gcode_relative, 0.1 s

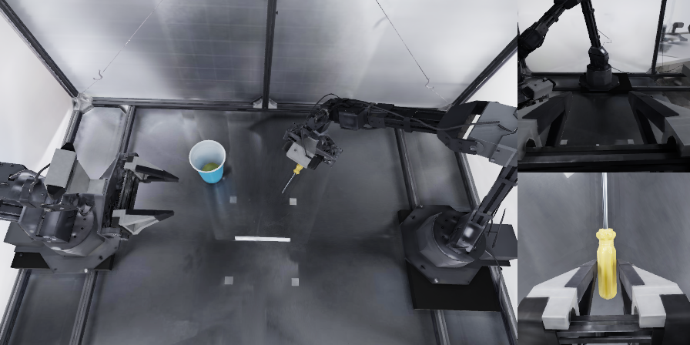R 214 -108 51, -16 15 -97, 53 85 4, 18. L 2 173 325, 0 -100 4, -100 0 3, 57. Camera -185 23 839, 42 -1 -91, 3 -100 2

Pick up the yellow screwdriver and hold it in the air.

T1 G91 G1 X-4.1 Y3.2 Z10.5 A1.6 B-0.9 C-3.3 S4.5
T2 G91 G1 X1.8 Y-1.3 Z-0.9 A0.5 B0.0 C0.4 S56.8
